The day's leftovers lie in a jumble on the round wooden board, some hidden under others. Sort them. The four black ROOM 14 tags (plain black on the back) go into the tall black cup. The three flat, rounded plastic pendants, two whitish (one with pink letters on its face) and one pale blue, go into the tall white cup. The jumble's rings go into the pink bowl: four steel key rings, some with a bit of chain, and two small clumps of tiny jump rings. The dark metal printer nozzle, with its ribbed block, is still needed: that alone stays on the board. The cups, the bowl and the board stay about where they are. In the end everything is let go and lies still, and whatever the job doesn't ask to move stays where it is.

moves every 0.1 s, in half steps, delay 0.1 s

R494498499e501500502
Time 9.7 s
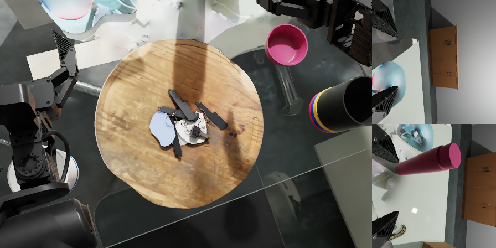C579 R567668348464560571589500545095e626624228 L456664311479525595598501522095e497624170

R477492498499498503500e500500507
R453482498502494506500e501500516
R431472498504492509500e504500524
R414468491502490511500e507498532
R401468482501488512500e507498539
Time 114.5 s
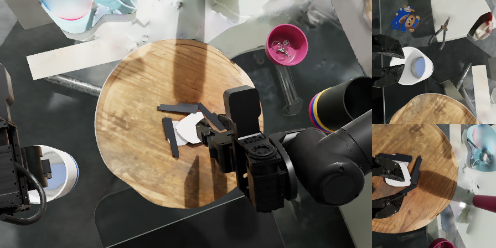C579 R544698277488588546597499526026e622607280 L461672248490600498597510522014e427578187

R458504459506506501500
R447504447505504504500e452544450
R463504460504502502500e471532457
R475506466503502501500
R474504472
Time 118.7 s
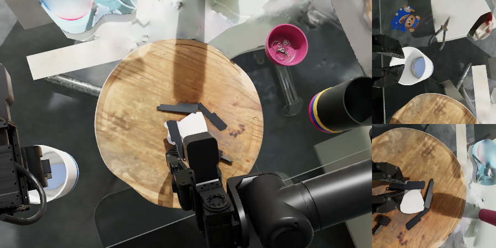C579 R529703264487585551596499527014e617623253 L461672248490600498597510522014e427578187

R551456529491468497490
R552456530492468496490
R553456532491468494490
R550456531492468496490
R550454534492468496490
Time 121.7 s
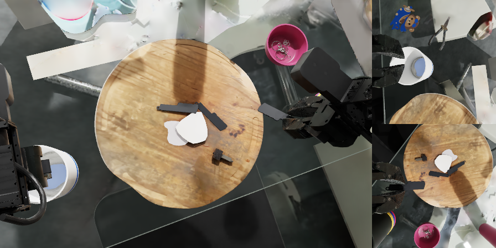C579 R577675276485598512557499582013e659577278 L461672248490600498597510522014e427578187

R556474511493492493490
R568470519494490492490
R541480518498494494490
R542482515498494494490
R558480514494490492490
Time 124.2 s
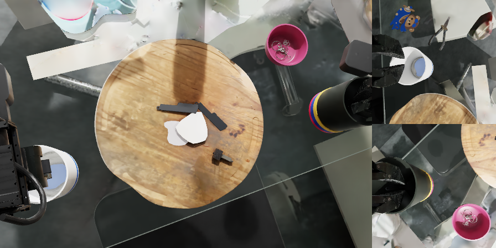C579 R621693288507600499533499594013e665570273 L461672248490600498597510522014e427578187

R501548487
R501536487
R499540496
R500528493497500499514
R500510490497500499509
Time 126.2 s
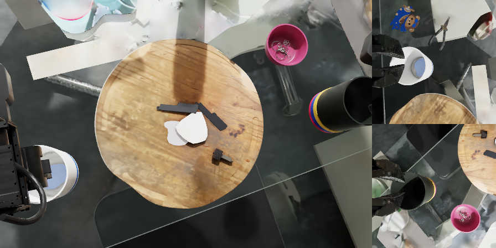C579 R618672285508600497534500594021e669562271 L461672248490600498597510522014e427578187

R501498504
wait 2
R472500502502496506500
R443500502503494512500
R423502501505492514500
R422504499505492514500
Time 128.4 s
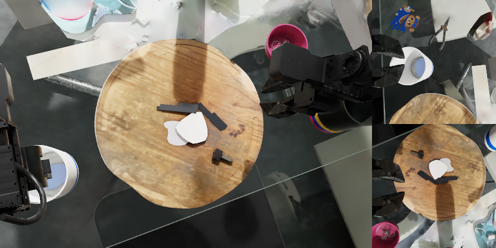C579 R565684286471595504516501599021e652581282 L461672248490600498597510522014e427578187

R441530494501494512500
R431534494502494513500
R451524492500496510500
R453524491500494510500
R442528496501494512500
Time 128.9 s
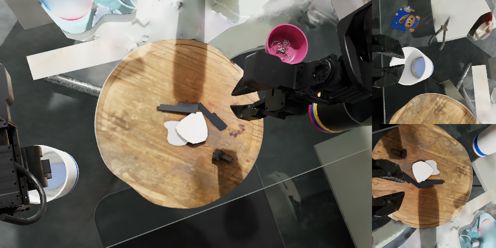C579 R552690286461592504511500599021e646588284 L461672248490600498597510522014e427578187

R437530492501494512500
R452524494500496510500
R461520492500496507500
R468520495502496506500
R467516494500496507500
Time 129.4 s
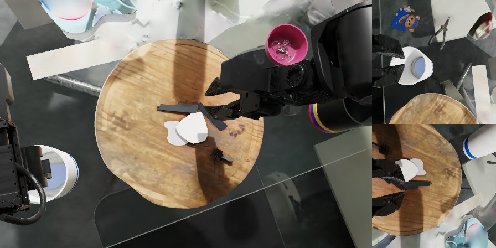C579 R539696286453588504507500600021e640593284 L461672248490600498597510522014e427578187

R477514494
R481512496499498503500
R481510496
R485510496499498503500
R485508496
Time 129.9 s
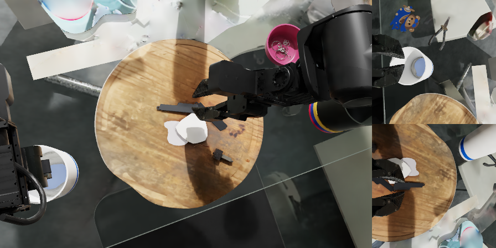C579 R534698285450586503505500600021e636596284 L461672248490600498597510522014e427578187

R488508496499498503500
R485506496
R493506497
R496504498
hold
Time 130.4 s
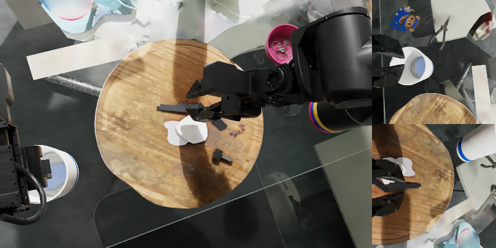C579 R531699285448586502504500600021e635597284 L461672248490600498597510522014e427578187

hold
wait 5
R493512497
R484524498498498501500
R479532495497498502500
R477534498496498501500
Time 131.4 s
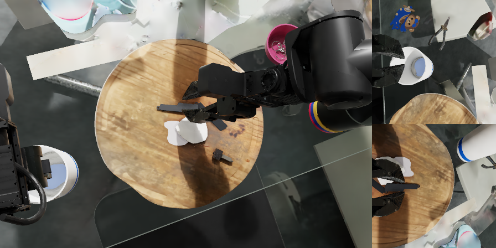C579 R529703285448585501503501600021e632599284 L461672248490600498597510522014e427578187

R479534495
R480528499498498501500
R488526496
R497524499
R502516499
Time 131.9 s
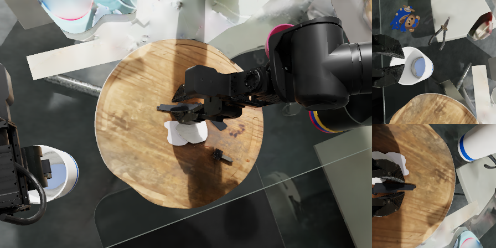C579 R525710285447585499502503600021e627603283 L461672248490600498597510522014e427578187

R502510499
R500506500
R500504500
R500502500499500498486
R502502499499500498486
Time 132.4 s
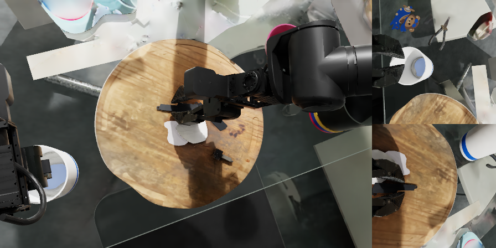C579 R525712285447585498502503600019e626604282 L461672248490600498597510522014e427578187

R502502499499500498490
R504502499500500500494
R504502499500500500494
R504502499500500500494
R503494501
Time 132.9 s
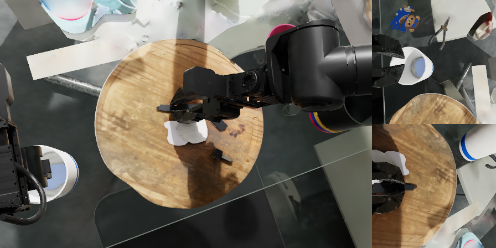C579 R525712284447585498502503600014e625604283 L461672248490600498597510522014e427578187

R503484501
R506458498501500497490
R508436502
R537424497504502492490
R571428491504502481490
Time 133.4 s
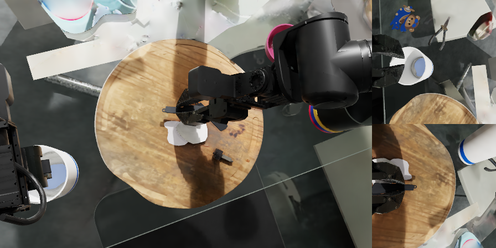C579 R529704282451587498502504600014e630600284 L461672248490600498597510522014e427578187

R580426482503500479490
R579426488507502481490
R570436489506502484490
R558446490503500486490
R529468500503500493490
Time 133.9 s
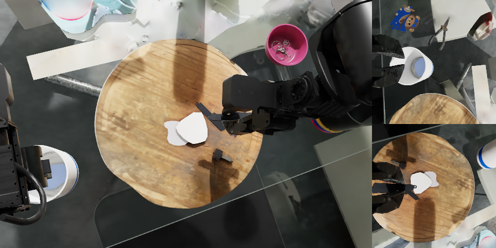C579 R550689277469595500504501600014e639591286 L461672248490600498597510522014e427578187

R503486508
R494494506
R493494504
R493494504
R497496502
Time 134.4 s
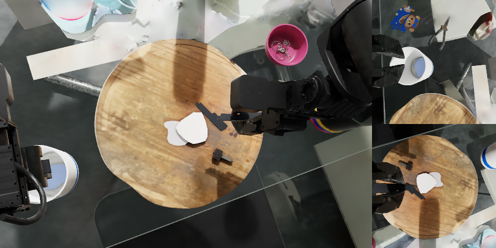C579 R553687277471596501504500600014e641589286 L461672248490600498597510522014e427578187

hold
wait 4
R525490505501496497490
R551482507500494493490
R568478512500492490490
R571476512502492492490
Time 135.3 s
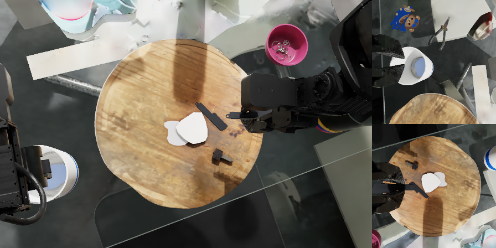C579 R558684278473596500501500600014e644586286 L461672248490600498597510522014e427578187

R572474514503492491490
R552484509502494492490
R550484510501494494490
R563480508500492493490
R574476510500492490490
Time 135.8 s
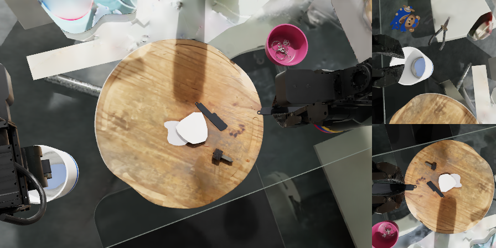C579 R573679280479598499494500600014e653577284 L461672248490600498597510522014e427578187

R550482510502494492490
R550484510502494492490
R562482509502492492490
R576478509500492490490
R554484505500496493490
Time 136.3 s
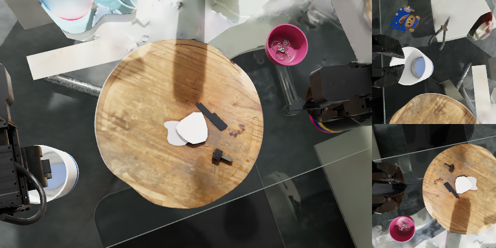C579 R588674282486599498487500599014e661567279 L461672248490600498597510522014e427578187

R551488507501496494490
R563488508502492492490
R578486508502492489490
R550490502501496494490
R552492501500496493490
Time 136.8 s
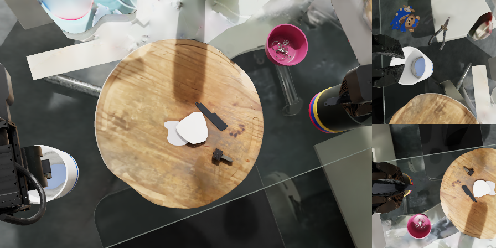C579 R602670284492600499480499598014e670560270 L461672248490600498597510522014e427578187

R565492507502492492490
R578492505500492490490
R558496497497496492490
R541530496498500494490
R532558500499498496490
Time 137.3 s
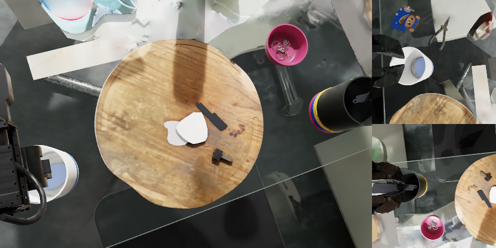C579 R615668286498600500474499597014e675554259 L461672248490600498597510522014e427578187

R525554495
R514556493
R505568497
R504564492
R502564492
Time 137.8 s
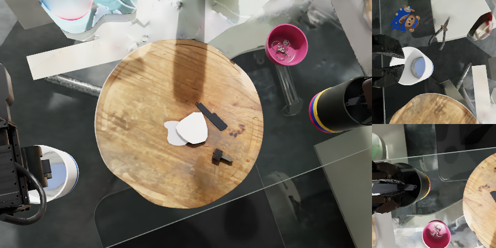C579 R619683287499600501474499596014e672559265 L461672248490600498597510522014e427578187

R502572492
R502566492
R504566492
R503572493
R503556491
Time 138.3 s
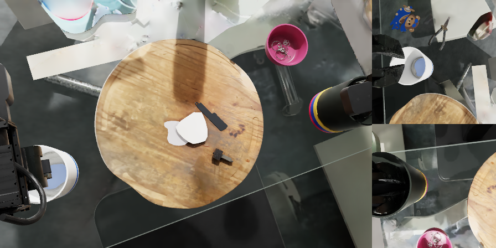C579 R619697287499600501474499596014e668567271 L461672248490600498597510522014e427578187

R503544491
R501544494
R503530493499500498514
R503512493499500498509
R504504495499500498506
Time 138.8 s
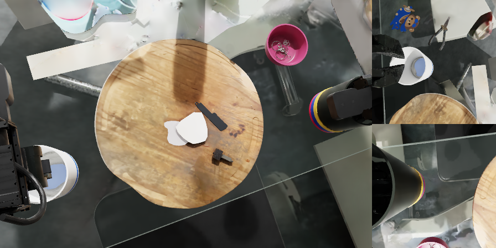C579 R619708287499600500473500596017e663573275 L461672248490600498597510522014e427578187

R505504497
R503504498
R503502498
hold
R501468497
R502436499
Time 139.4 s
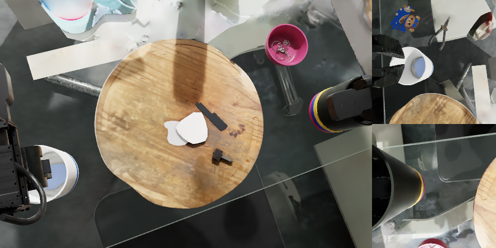C579 R619708286500600500473500596021e664572274 L461672248490600498597510522014e427578187

R497408507
R498394508
R495388511
R495386511
R485402510
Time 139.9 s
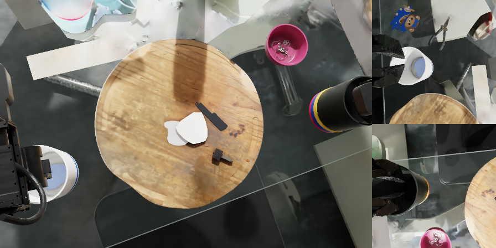C579 R620685285501600498473502596021e671561267 L461672248490600498597510522014e427578187

R474420508
R478456507
R491484508
R501496504
R498496504
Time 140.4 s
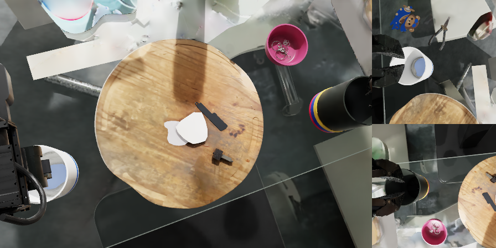C579 R617672285500600499474501596021e674556262 L461672248490600498597510522014e427578187

R498498504
R498498504
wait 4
R473500496501496502500
R448500491501494502500
R426502487499490503500
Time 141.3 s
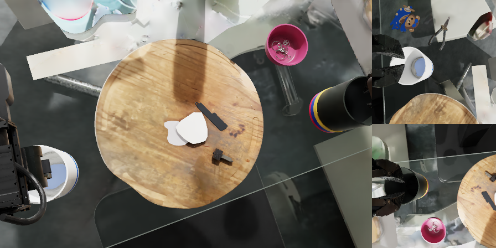C579 R614672286500600500473500596021e673558264 L461672248490600498597510522014e427578187

R420504489499490503500
R419504487499490503500
R446502491499492503500
R447512490498492504508
R442522489498492501508
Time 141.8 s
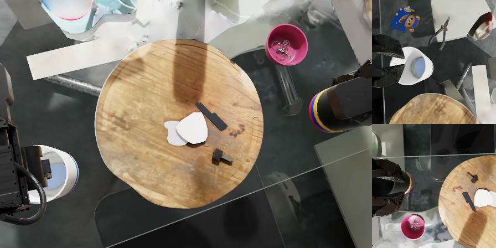C579 R598672283498600500466499594022e663567277 L461672248490600498597510522014e427578187

R428526486498490501507
R451518488498494501500
R453522488498494501512
R446530488498494501511
R431536484498492501508
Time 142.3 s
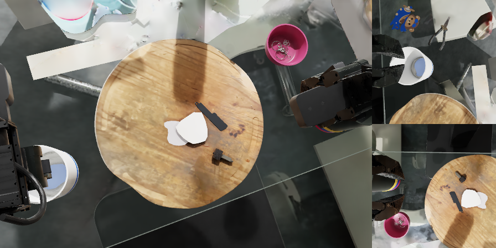C579 R585678282498600500461499592034e651576286 L461672248490600498597510522014e427578187

R456524489e452524522
R455524487498494501512e452520522
R443530495499494503512
R432536488498492501509
R458524488498494501500
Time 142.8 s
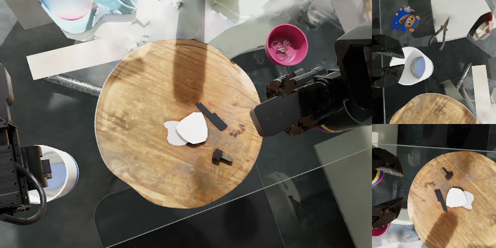C579 R571685280497600499457499590048e638585291 L461672248490600498597510522014e427578187

R456524489498494501512
R448532487500494500511
R433536483498492501509e425522514
R457526486498494501500e447506514
R456522499501494502512
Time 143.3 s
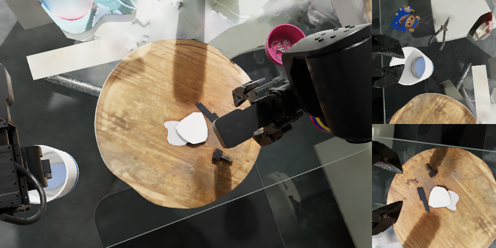C579 R558692276496600498452500588060e624591293 L461672248490600498597510522014e427578187

R446530495500494500511
R441532487498492501508
R458524488498494501500
R469520490500496500510
R470520491500496500510e457500505
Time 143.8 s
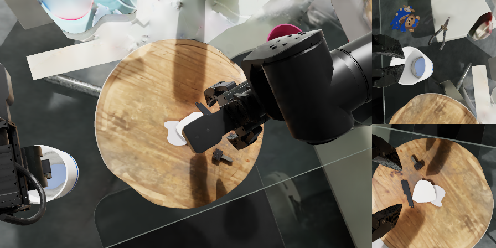C579 R547697276495600498448499585071e612593294 L461672248490600498597510522014e427578187

R471518489499496498508e458496506
R477512501
R480510499500498500500
R487510495
R488508496500498500500
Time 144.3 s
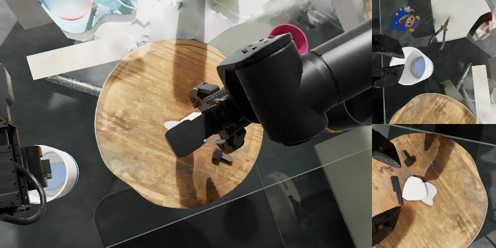C579 R541701275495600497446500584080e605594295 L461672248490600498597510522014e427578187

R487508495
R487510495
R489508495498498501500e483494504
R495506496e489492505
R501502504
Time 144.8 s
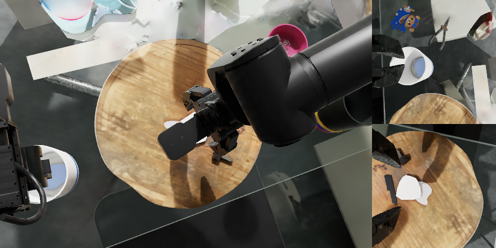C579 R538702273494600496445500584080e602594294 L461672248490600498597510522014e427578187

hold
hold
hold
R499520498
R498538497
R501548494497500499500
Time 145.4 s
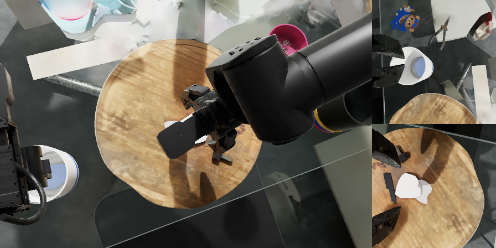C579 R537705274494600497445499583080e601594294 L461672248490600498597510522014e427578187

R502548492
R505538497
R504528495
R502518496
R502512496
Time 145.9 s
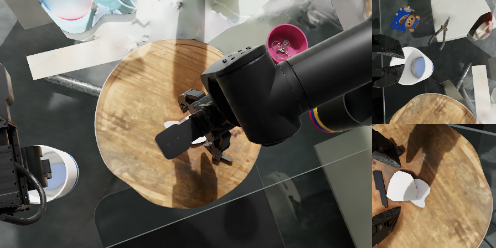C579 R537714274494600496445500583080e599597292 L461672248490600498597510522014e427578187

R502506496
R501504497
R501504497498500501478
R501502497498500501478
R504502499499500498482
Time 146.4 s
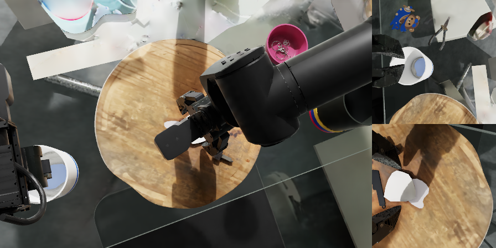C579 R537715274493600495445500583077e599598291 L461672248490600498597510522014e427578187

R503502498499500498492
R503502498500500500494
R503502498500500500494
R503502498500500500494
R503492498500500500504
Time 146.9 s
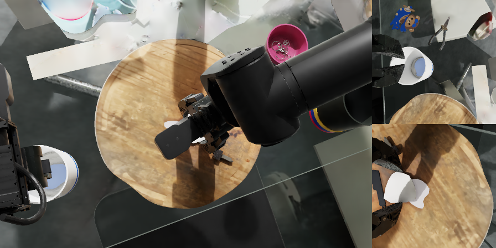C579 R537715274493600495445500583065e599598292 L461672248490600498597510522014e427578187

R503484498
R495460503
R485440510
R475440517494510516500
R471452517489520527500
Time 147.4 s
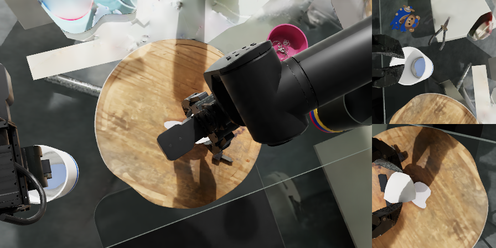C579 R537707273492599494445501584065e602595293 L461672248490600498597510522014e427578187

R479458526489524529500
R476458518487522531500
R477458520487522528500
R477458520488522525500
R486474515494514516500
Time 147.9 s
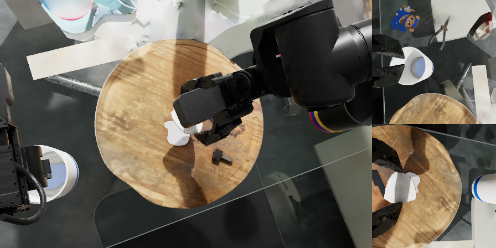C579 R530697277466593486462500592065e620593293 L461672248490600498597510522014e427578187

R497490509499506506500
R496496501
R494494502
R494496502
R494496502
R494496502
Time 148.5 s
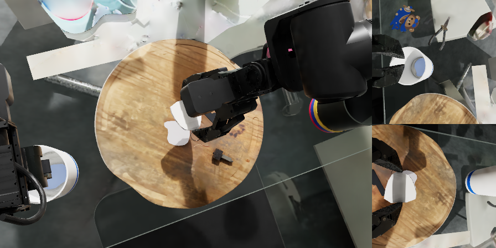C579 R530695278462591486466500594065e624592292 L461672248490600498597510522014e427578187

R497498502
hold
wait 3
R492490506498506508500 L522500514502500489500
R483480511495512518500 L545500530505502475500
R488482511493514519500 L557498541508502468500
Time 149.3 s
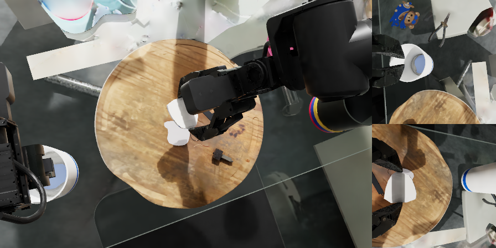C579 R528694278459590486467499594065e625592292 L463672248494600498597507522014e428578187

R494486509495514518500 L557498546508502468500
R498492504498510511500 L541498532504502478500
R499494503496508508500 L541500532504500478500
R492488503495508511500 L556500540506502469500
R496494505498508508500 L542500534506502477500
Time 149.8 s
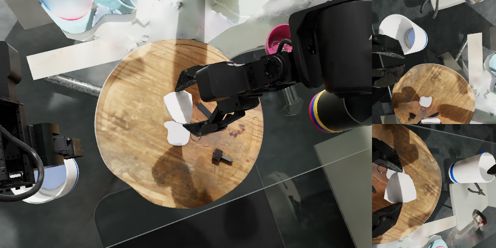C579 R524689281444582488477499597065e633593289 L478672258522597503595478520014e429583192

R501498504499506506500 L541502535504500478505
R497494502497506507500 L553502539506502469505
R498496504498506504500 L540502531504502478500
R501498502498504504500 L538502532504500478506
R499496503498504504500 L556502540506502469506
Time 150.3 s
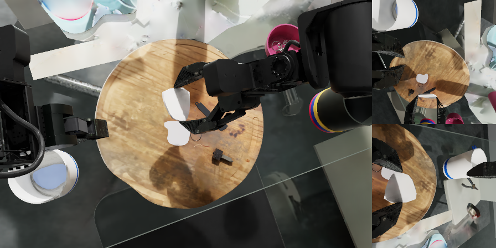C579 R523687282439579490482499598065e636593287 L489672265541591506589458517018e432588196

R502500503 L543504531504502478500
R499500503499502503500 L540504531505500479507
L544502533505502475505
R502502503 L543504529503502476500
L523502520504500488500
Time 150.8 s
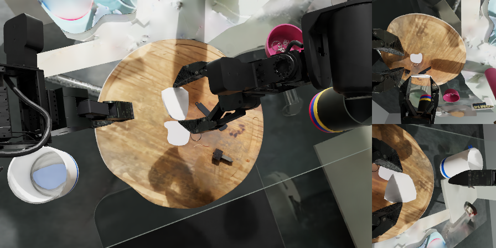C579 R522686282437577490484499599065e637593286 L502673274563577510576436513027e437596202

R502500503500502500500 L518500517503500491506
L522500514501500487506
L523502513501502487500
L516502513502500492500
L515500512502500492500
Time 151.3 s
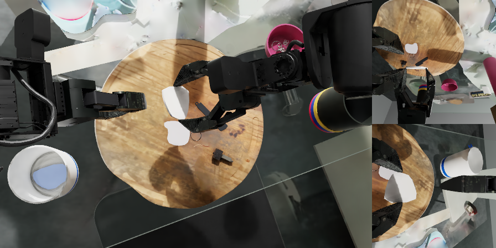C579 R522686282437577491484499599065e637593286 L507673278571570511569428511032e440599206

L513502513503500493500
L512502511501500494500
L514498510500500493500
L513500508501502494500
L508502504e498494508
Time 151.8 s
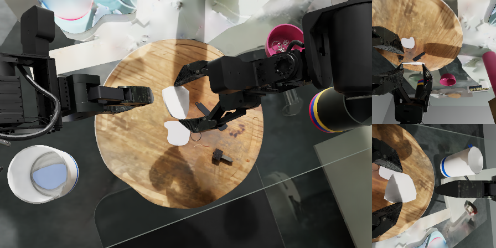C579 R523687282437577491485499599065e637593286 L510673280575565512564424510032e442601208

Le495492503
hold
hold
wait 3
L514510503
L527520504
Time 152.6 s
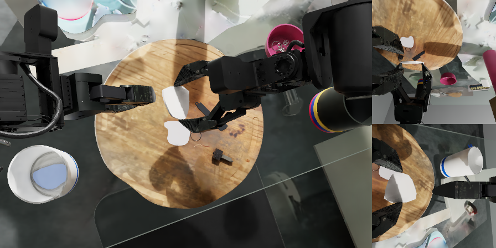C579 R523686282437577491485499599065e637593286 L511673281575565511564424510032e442601209

L536530503
L537536501
L537532501
L534528501
L519518499500500500468
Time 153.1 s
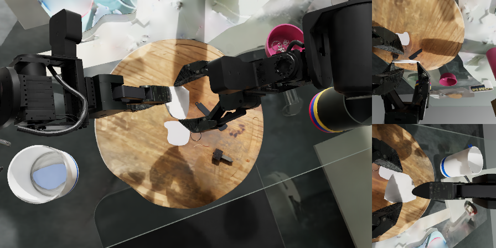C579 R523686282437577491485499599065e637593286 L520680282575565512564424509032e446605211

L508508497499500498468
L502504499500500500477
hold
hold
hold
